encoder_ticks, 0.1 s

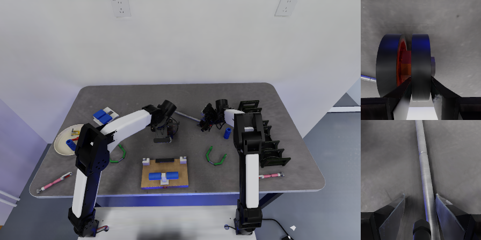R joints 4 133 92 -17 -35 -43, 531 -178 13, 40 58 -71, 82 -57 0, 40. L joints -38 122 102 -46 -19 143, 430 31 100, 47 2 -88, -4 100 0, 24. Camera -126 -53 815, 64 -1 -76, -1 -100 0
2097,3556,3097,1852,1654,1557,40,1613,3438,3206,1520,1835,3678,24

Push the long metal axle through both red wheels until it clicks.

2098,3554,3097,1849,1653,1560,40,1613,3438,3206,1520,1835,3678,0
